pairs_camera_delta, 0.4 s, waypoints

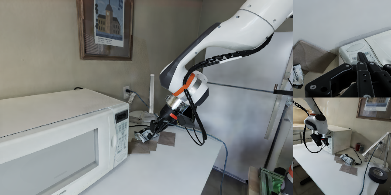R 16 177 646, -60 78 18, -55 -24 -80, 0. Camera 522, 6 -96 -27

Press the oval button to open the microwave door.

position x=-45 y=+44 z=+4 rotation rx=-3.7 ry=-1.6 rz=+6.7
